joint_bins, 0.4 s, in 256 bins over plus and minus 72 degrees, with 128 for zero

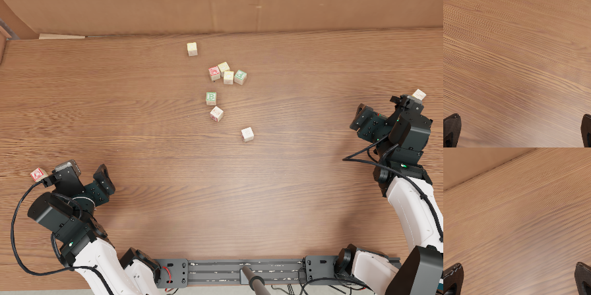R joints -15 74 35 4 -6 15, 368 -338 162, 84 -13 -53, -31 -91 -26, 84. L joints 49 49 18 -7 28 11, 236 395 134, 82 21 -54, 32 -94 13, 84. Camera 23 37 903, 34 2 -94, -2 -100 -3

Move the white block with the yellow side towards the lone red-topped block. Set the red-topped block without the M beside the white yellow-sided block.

119 175 179 94 144 131 199 135 175 161 118 106 128 199
